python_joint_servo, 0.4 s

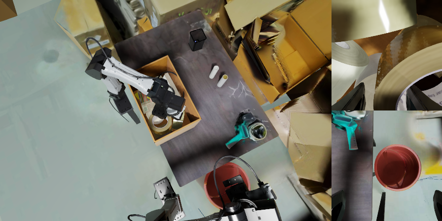R joints -13 76 98 -84 -5 -11, 272 -357 301, 47 -2 -88, -2 -100 1, 98. L joints -50 88 70 -67 7 -2, 166 78 121, -4 -16 -99, -75 -65 13, 47. Camera 75 -122 1047, 11 22 -97, 89 -46 0
right.servo_j([-0.234, 1.330, 1.709, -1.466, -0.094, -0.195])
right.gripper.move(0.098)
left.servo_j([-0.878, 1.535, 1.227, -1.170, 0.129, -0.030])
left.gripper.move(0.047)

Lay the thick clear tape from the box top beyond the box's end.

left.servo_j([-0.880, 1.527, 1.227, -1.153, 0.126, -0.032])
left.gripper.move(0.046)
